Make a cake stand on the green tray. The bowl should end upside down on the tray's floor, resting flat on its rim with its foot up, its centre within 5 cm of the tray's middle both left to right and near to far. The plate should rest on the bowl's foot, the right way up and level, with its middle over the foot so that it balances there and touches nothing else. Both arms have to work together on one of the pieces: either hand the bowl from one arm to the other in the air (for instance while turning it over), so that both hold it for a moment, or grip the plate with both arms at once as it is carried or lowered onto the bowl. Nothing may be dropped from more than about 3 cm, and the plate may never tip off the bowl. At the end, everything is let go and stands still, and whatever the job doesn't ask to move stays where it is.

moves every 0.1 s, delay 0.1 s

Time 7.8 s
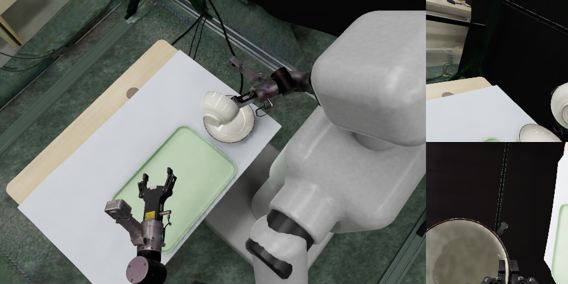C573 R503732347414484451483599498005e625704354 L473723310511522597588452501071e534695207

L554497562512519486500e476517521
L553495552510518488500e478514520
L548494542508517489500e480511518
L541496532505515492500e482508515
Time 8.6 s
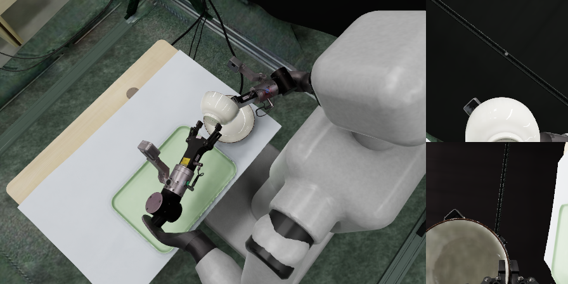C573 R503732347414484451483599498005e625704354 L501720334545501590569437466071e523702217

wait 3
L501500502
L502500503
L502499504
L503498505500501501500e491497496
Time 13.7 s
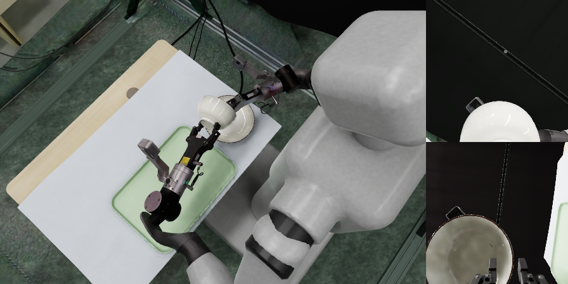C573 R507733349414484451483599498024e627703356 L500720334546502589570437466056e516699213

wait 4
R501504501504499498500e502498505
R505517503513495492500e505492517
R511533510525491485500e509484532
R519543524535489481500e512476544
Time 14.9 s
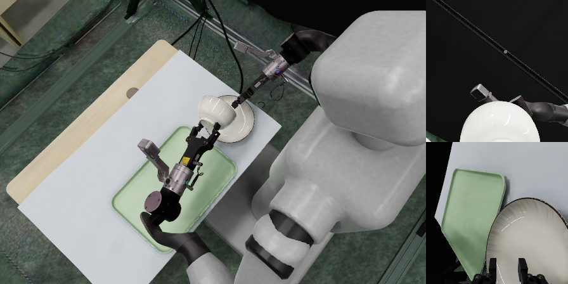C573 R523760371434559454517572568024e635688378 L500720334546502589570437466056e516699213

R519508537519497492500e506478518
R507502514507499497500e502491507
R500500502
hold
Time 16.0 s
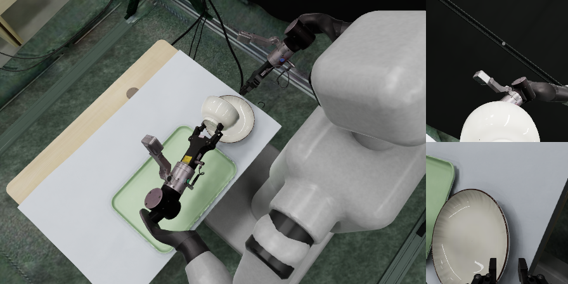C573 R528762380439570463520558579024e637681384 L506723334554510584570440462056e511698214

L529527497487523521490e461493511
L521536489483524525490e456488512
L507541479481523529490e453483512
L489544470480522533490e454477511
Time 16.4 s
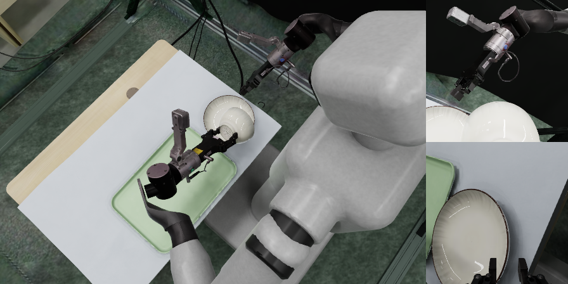C573 R528762380439570463520558579024e637681384 L514738329567549556575455451056e496693218

L469543463479519535490e456473510
L452537460479515535490e460470507
L439528460481511535490e465468505
L434517462484508533490e471468502
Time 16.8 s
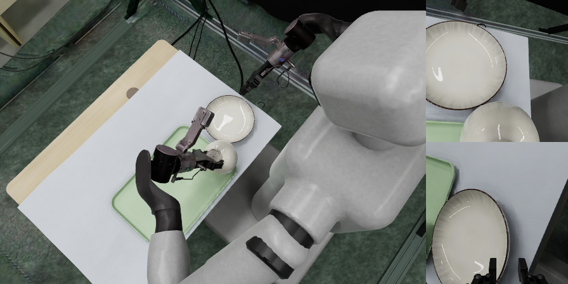C573 R528762380439570463520558579024e637681384 L497755312540589521580478444056e480682221

L435508465487505529490e477470499
L442501471489503524490e483475498
L455497479492501519490e489481499
L473496488496501511490e494488499
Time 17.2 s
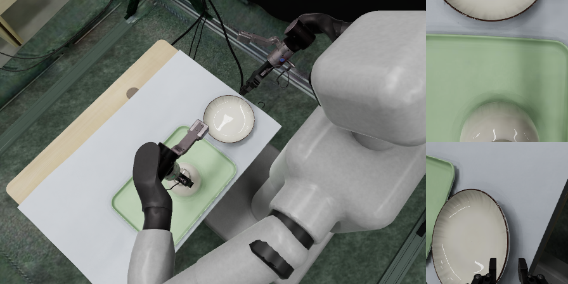C573 R528762380439570463520558579024e637681384 L474757300507600504581497442055e473673221

L489498496499501505490e497495499
L496500499
L498500500
L497500500
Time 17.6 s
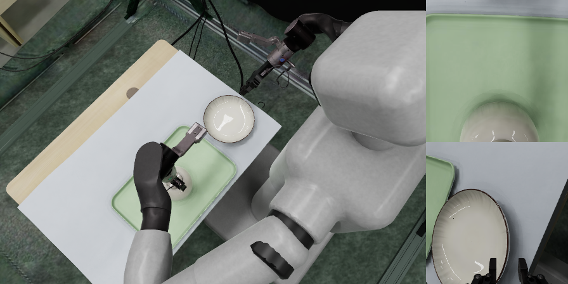C573 R528762380439570463520558579024e637681384 L472756299503600503581500441055e472671220

L497500500
L497500500
L497500500
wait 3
L499502500
L500504500
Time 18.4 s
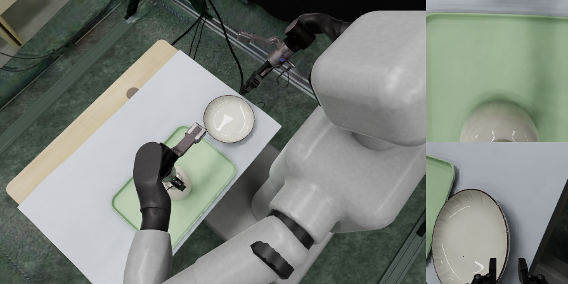C573 R528762380439570463520558579024e637681384 L471756299502600503581500441055e472671220

L501505501500499499490
L502504501
L502503501
L502504501e496496503
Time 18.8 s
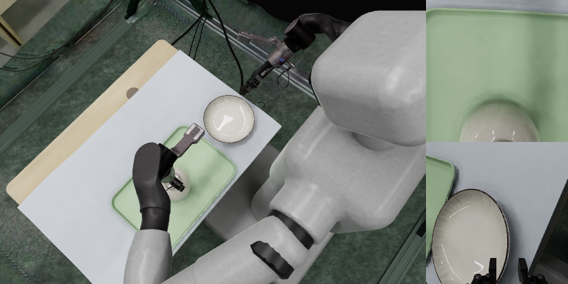C573 R528762380439570463520558579024e637681384 L471758299502600503581500442055e471671221

L503505501e496496503
L500502500
L500502500
L501504500
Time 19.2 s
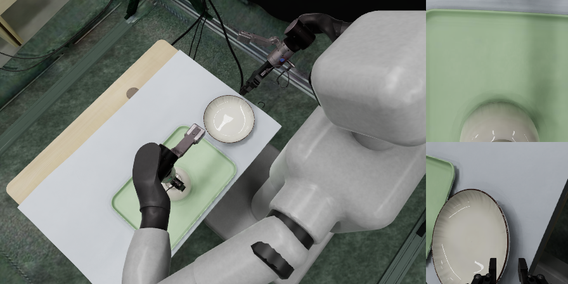C573 R528762380439570463520558579024e637681384 L470759299502600503581500442055e471670221

L501505500
L503504500
L504504501
L504505501
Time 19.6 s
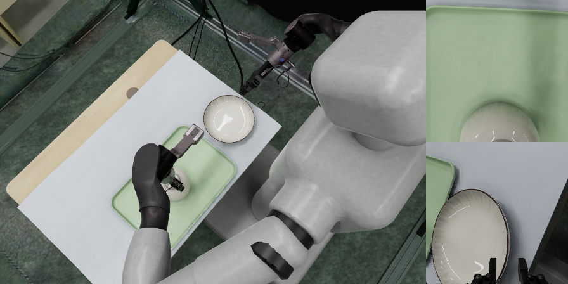C573 R528762380439570463519558579024e637681384 L470760299502600503581500442055e471671221

L503506500
L500500500
L500500500
hold
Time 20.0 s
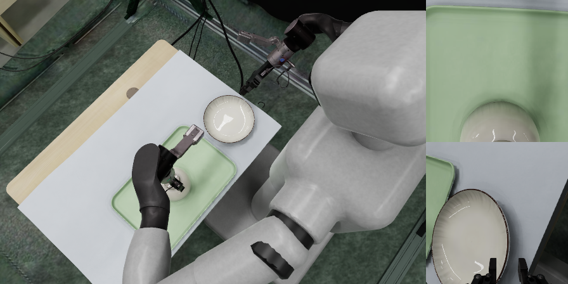C573 R528762380439570463519558579024e637681384 L470761299502600503581500442056e471671222

hold
hold
L501500500500500500517
L501500500500500500517
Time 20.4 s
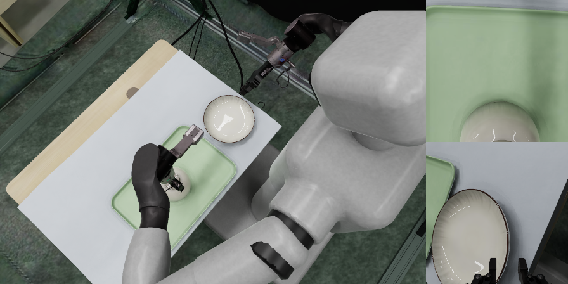C573 R528762380439570463519558579024e637681384 L470761299502600503581500442056e471671222

L501500500500500500514
hold
hold
hold
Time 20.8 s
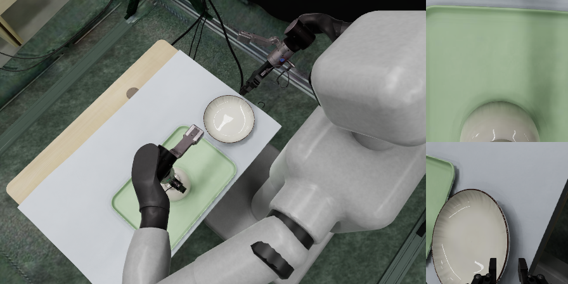C573 R528762380439570463519558579024e637681384 L470761299502600503581500442070e471670221

hold
L500492500
L499484499
L490472491500498502500
L482463482500496504500
L474460474501495505500
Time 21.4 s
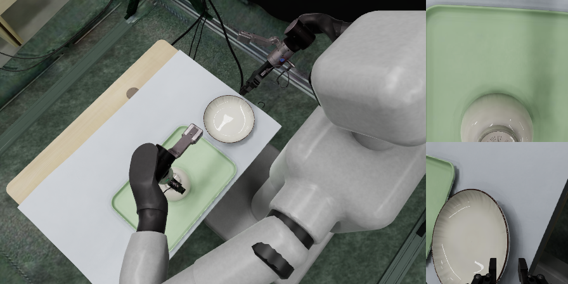C573 R528762380439570463519558579024e637681384 L466749294500600503583502445070e471662215

L471461469501495505500
L468461466500494505500
L469461466500494505500
L474468473500495505500
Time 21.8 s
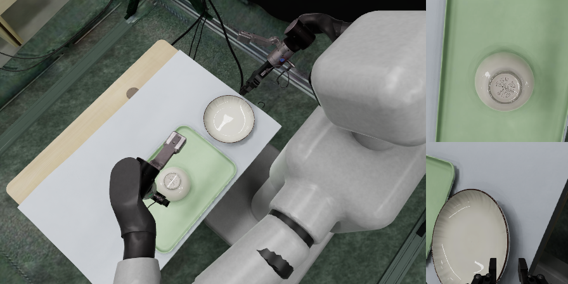C573 R528762380439570463519558579025e637681384 L456736282495600503587506451070e474652206

L480476480500497504500
L490487491
L496495497
hold
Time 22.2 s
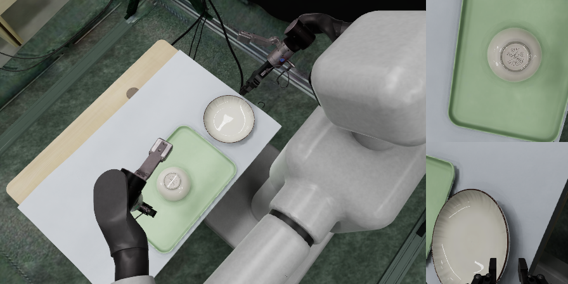C573 R528762380439570463519558579025e636681384 L451730277491600503588509453070e477644201

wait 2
R494507497
R489513495
R490512495
R492510496
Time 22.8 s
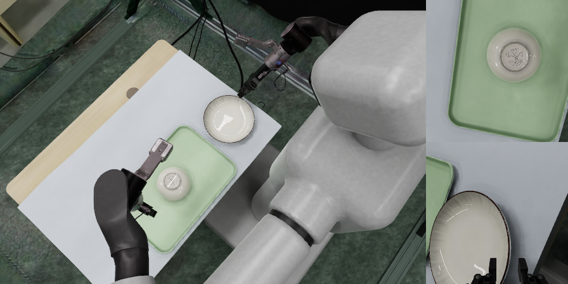C573 R525765379439570463519559579025e634684383 L451730277491600503588509453070e477644201

R493509497
R494509497
R495507498
R496506498
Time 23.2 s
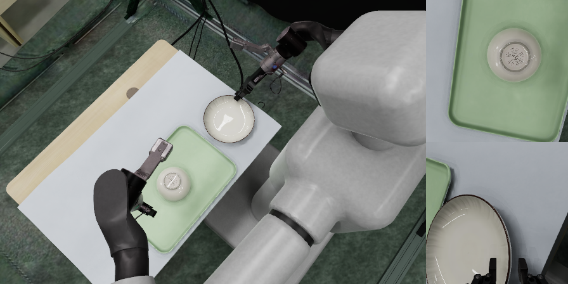C573 R522768377439570463519558579025e631686382 L451730277491600503588509453070e477644201

R496506499
R496506499
R496506498
R498504498501500499475
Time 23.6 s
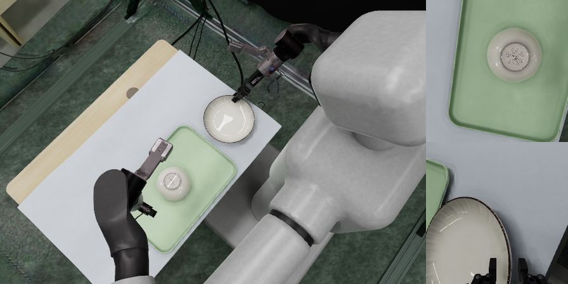C573 R520770376439570463519558579025e630688382 L451730277491600503588509453070e477644201

R500503500501500499475
R500501499500499500486
hold
hold
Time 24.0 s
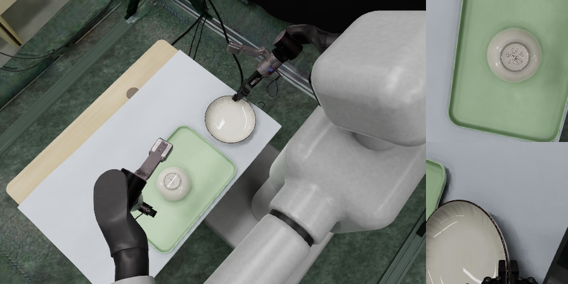C573 R520771377440571463519557580005e629688382 L451730277491600503588509453070e477644201

hold
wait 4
R500494500
R500488500
R496474497
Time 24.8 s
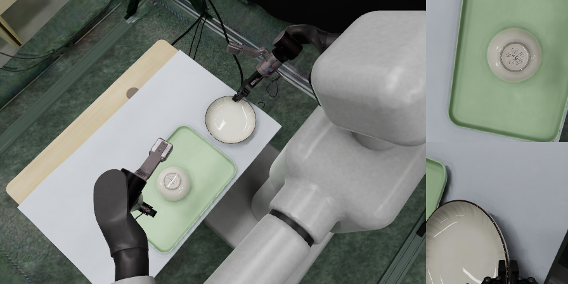C573 R521770376440571463519558579005e629688382 L451730277491600503588509453070e477644201

R492465493
R487458488
R486456486
R488463488
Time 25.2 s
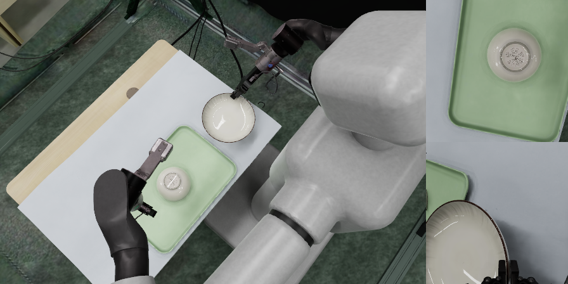C573 R516753372440571463520558579005e631687382 L451730277491600503588509453070e477644201

R490472491
R495485495
R497492497
R499497499
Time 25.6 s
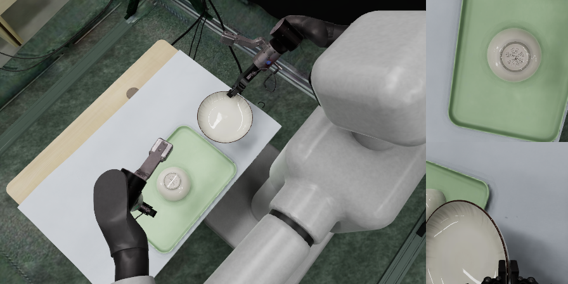C573 R515749370440571463519557580005e631687382 L451730277491600503588509453070e477644201

R499497499
R499497499
R499498499
hold
hold
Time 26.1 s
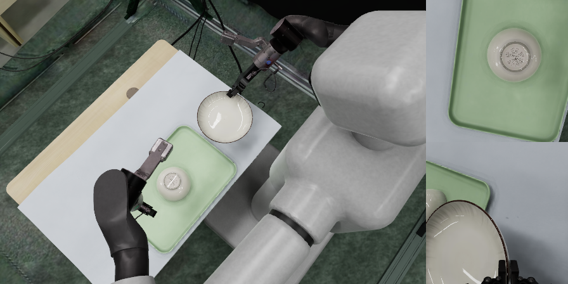C573 R514748370440571463519558579005e630688381 L451730277491600503588509453070e477644201

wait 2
R495502496499501500496e496504499
R480507485497501500496e483513496
R460513469496500501496e464523493
R442514451496498501496e446528490
R432510434496495500496e432526488
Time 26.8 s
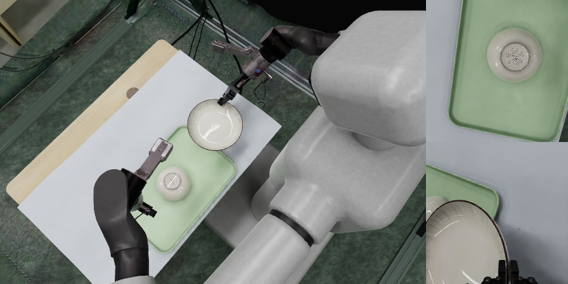C573 R501753359440570461520561577005e618694379 L451730277491600503588509453070e477644201

R429503422499492500496e424519486
R435497421503490500496e423510485
R446493427506489501496e430501485
R460492444507491501496e444496488
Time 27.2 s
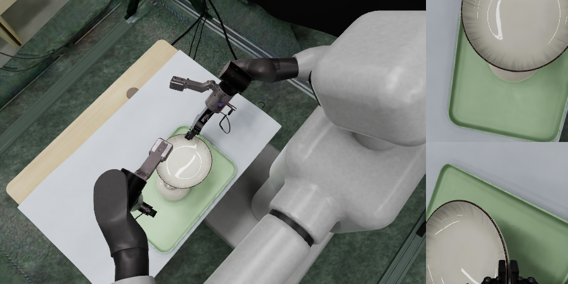C573 R476754328446571455511559580005e592700373 L451730277491600503588509453070e477644201

R476494466505494500496e465495492
R490497488503497500496e485497497
R497501500
R500502502
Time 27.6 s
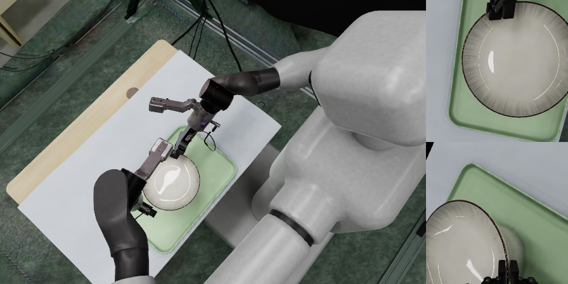C573 R470752319448573455506555583005e580699371 L451730277491600503588509453070e477644201

R500501502
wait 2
R500503503
R500506504
R500506504
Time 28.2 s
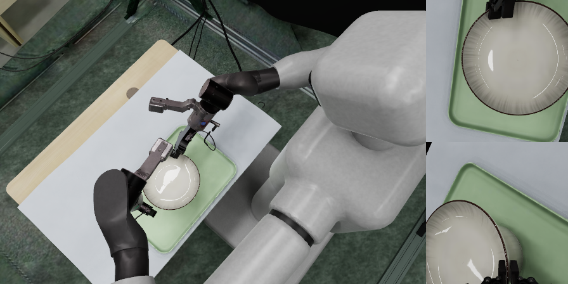C573 R470753319448573456506555583005e580698371 L451730277491600503588509453070e477644201

R500507504
R500507502
R500505502
R500506502
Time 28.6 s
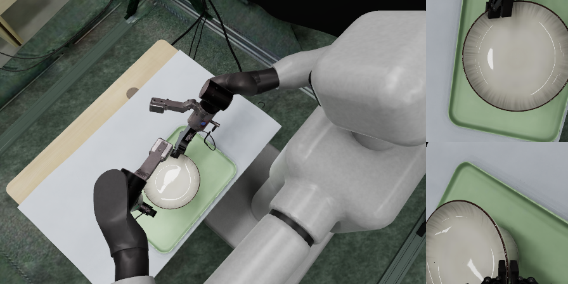C573 R470755320448573455506555583005e580698371 L451730277491600503588509453070e477644201

R500508502
R501507502
R500500500500500500496
hold
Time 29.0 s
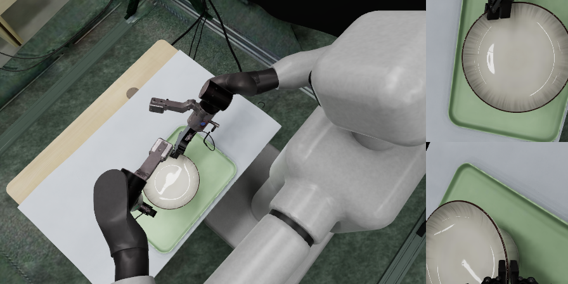C573 R469755320447572455505556583005e580698371 L451730277491600503588509453070e477644201

hold
hold
R500501500500500500522
R500501500500500500522
R500501500500500500517
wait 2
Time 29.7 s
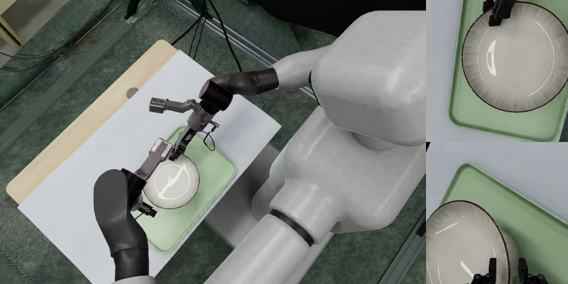C573 R469755320447572455505556583025e580698371 L451730277491600503588509453070e477644201

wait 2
R506493506
R512485511
R518472517
R521463519
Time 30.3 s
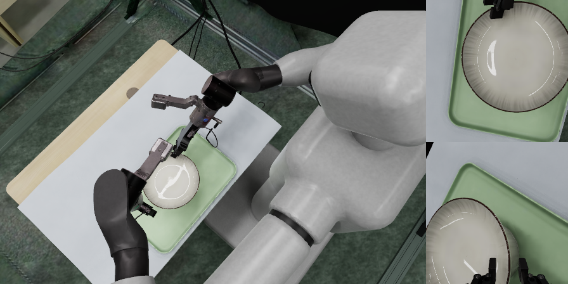C573 R474747324448572454505556583025e584698374 L451730277491600503588509453070e477644201

R512475512
R504493505
R503501500
R502501501
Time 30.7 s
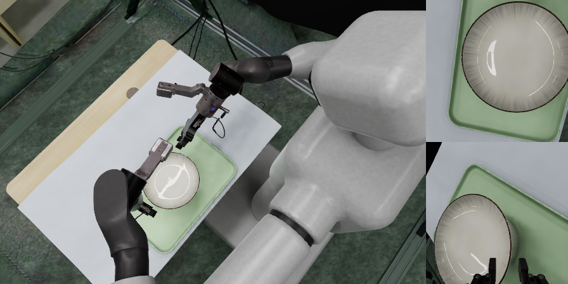C573 R476742326447572455505556583025e588697376 L451730277491600503588509453070e477644201

R502501501
R502501501
hold
hold
hold
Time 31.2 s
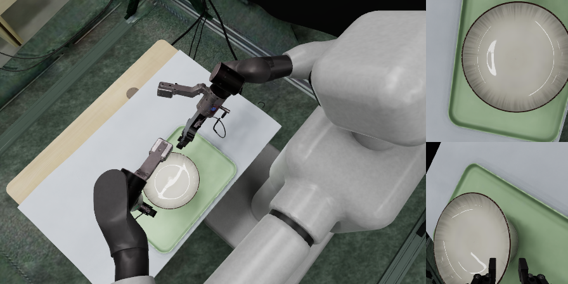C573 R476743326447572455505556583025e588697376 L451730277491600503588509453070e477644201

hold
hold
hold
hold
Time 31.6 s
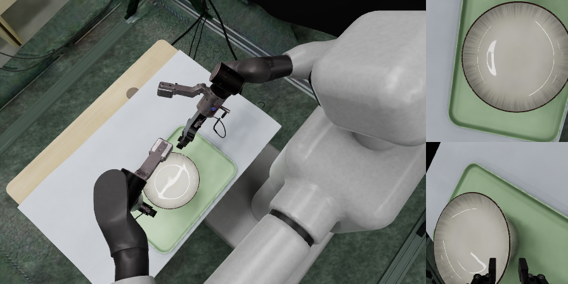C573 R476743326447572455505556583025e588697376 L451730277491600503588509453070e477644201

hold
hold
hold
hold
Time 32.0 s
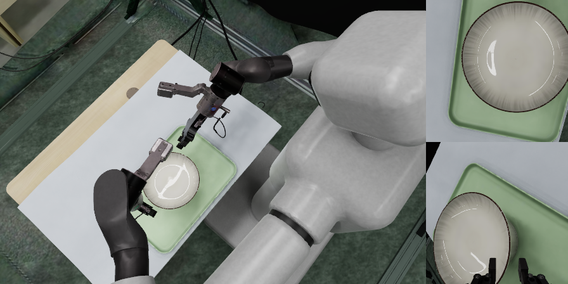C573 R476743326447572455505556583025e588697376 L451730277491600503588509453070e477644201

hold
hold
hold
hold
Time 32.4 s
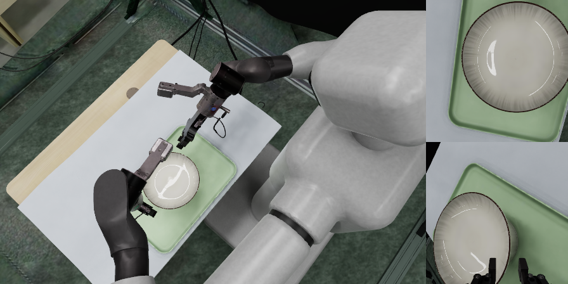C573 R476743326447572455505556583025e588697376 L451730277491600503588509453070e477644201

done
